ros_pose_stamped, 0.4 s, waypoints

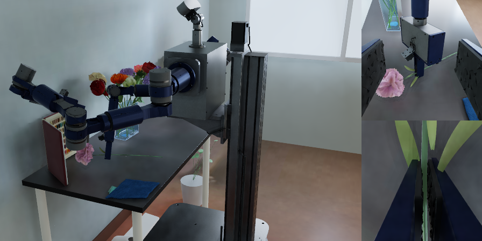R 443 128 53, 3 27 -96, 47 -86 -23, 3. L 456 310 345, -9 -88 -46, -100 9 1, 51. Base. Camera -493 1564 844, 35 -87 -34, -93 -37 0
right_pose: {position: {x: 0.4430, y: 0.1277, z: 0.0532}, orientation: {x: -0.962, y: -0.235, z: -0.046, w: 0.129}}
right_gripper: {position: 0.0030}
left_pose: {position: {x: 0.4559, y: 0.3104, z: 0.3449}, orientation: {x: 0.579, y: -0.629, z: 0.347, w: 0.387}}
left_gripper: {position: 0.0511}
base: {forward: 0.0000, left: 0.0000, turn_left: 0.000}

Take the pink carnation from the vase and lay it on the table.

right_pose: {position: {x: 0.4424, y: 0.1287, z: 0.0451}, orientation: {x: -0.963, y: -0.233, z: -0.045, w: 0.130}}
right_gripper: {position: 0.0021}
left_pose: {position: {x: 0.4563, y: 0.3102, z: 0.3449}, orientation: {x: 0.579, y: -0.630, z: 0.346, w: 0.386}}
left_gripper: {position: 0.0518}
base: {forward: 0.0000, left: -0.0001, turn_left: 0.001}
